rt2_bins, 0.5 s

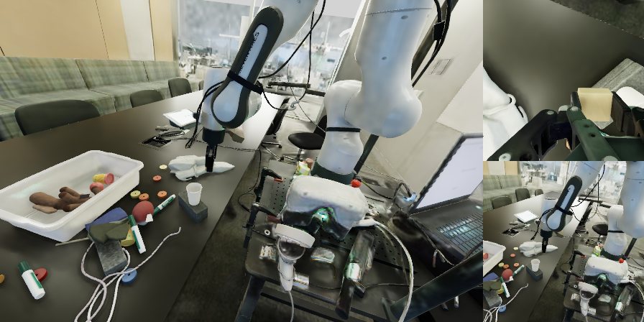R 418 44 176, 4 3 -100, -32 95 1, 32. Camera 193 562 563, 17 -84 -52, -95 -28 15

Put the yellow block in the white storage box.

0 174 144 126 128 123 127 255
